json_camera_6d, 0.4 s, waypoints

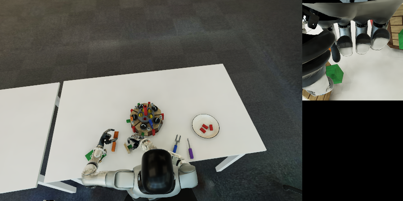R -129 288 1112, -41 70 59, 51 71 -49, 32, tips -13 -74 136, -14 -119 135, 2 -82 86, 16 -84 82, 28 -86 76. L -230 219 1093, 91 -30 28, -41 -73 55, 52, tips 13 65 139, 10 130 135, 17 82 84, 30 83 78, 44 87 71. Camera 1121, -2 -56 -83
{"right": {"position": [-0.129, 0.288, 1.112], "rotation": [0.757, -0.104, 0.646, 0.512, 0.709, -0.486], "gripper": 0.032, "thumb": [-0.013, -0.074, 0.136], "index": [-0.014, -0.119, 0.135], "middle": [0.002, -0.082, 0.086], "ring": [0.016, -0.084, 0.082], "little": [0.028, -0.086, 0.076]}, "left": {"position": [-0.230, 0.219, 1.093], "rotation": [-0.039, 0.616, 0.787, -0.411, -0.728, 0.549], "gripper": 0.052, "thumb": [0.013, 0.065, 0.139], "index": [0.010, 0.130, 0.135], "middle": [0.017, 0.082, 0.084], "ring": [0.030, 0.083, 0.078], "little": [0.044, 0.087, 0.071]}}

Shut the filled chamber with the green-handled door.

{"right": {"position": [-0.132, 0.297, 1.119], "rotation": [0.757, -0.099, 0.646, 0.512, 0.704, -0.492], "gripper": 0.035, "thumb": [-0.013, -0.076, 0.136], "index": [-0.014, -0.118, 0.134], "middle": [0.002, -0.082, 0.086], "ring": [0.016, -0.084, 0.082], "little": [0.028, -0.086, 0.076]}, "left": {"position": [-0.230, 0.219, 1.092], "rotation": [-0.037, 0.616, 0.787, -0.405, -0.729, 0.551], "gripper": 0.054, "thumb": [0.013, 0.066, 0.138], "index": [0.010, 0.129, 0.135], "middle": [0.017, 0.082, 0.084], "ring": [0.030, 0.083, 0.078], "little": [0.044, 0.087, 0.071]}}
